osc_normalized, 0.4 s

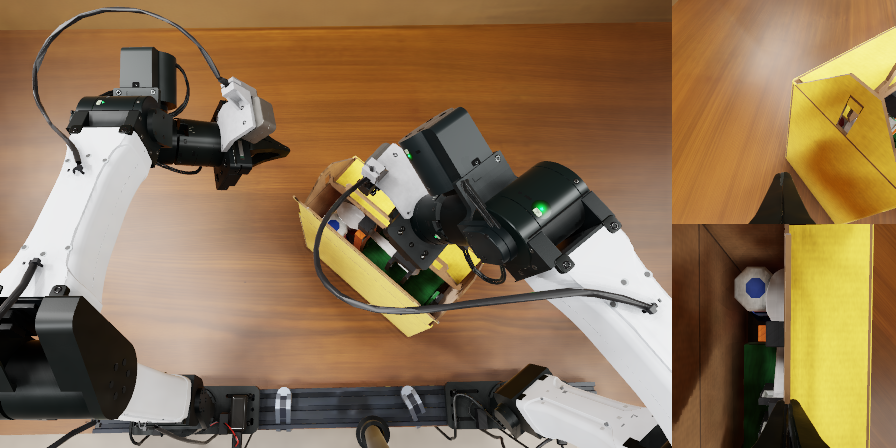R 238 -58 242, 26 29 -92, 73 -69 -2, 3. L 354 101 225, 15 -85 -50, -98 -19 3, 0. Camera 61 29 791, 31 -1 -95, -2 -100 0

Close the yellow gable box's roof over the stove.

[0.000, -0.005, 0.009, -0.003, -0.013, 0.006, 0.38, 0.000, 0.000, 0.000, 0.003, 0.003, 0.001, 1.00]
